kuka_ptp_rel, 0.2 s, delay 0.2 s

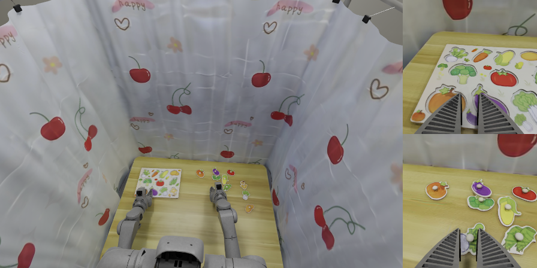R joints -60 -1 -12 -125 1 -68 -3, 543 -116 21, 71 13 -69, 17 -98 0, 28. L joints 77 8 -11 -132 -17 56 8, 485 331 22, 76 10 -64, 13 -99 0, 27. Camera -91 -65 1277, 67 4 -74, 7 -100 0

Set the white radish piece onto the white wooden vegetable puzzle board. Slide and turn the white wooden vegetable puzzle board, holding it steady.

R: PTP_REL {A1 0.06, A2 0.03, A3 -0.09, A4 -0.05, A5 -0.07, A6 -0.14, A7 -0.10}
R: GRIP(0.0)
L: PTP_REL {A1 0.03, A2 0.16, A3 -0.08, A4 0.02, A5 -0.01, A6 0.00, A7 -0.27}
L: GRIP(0.0)
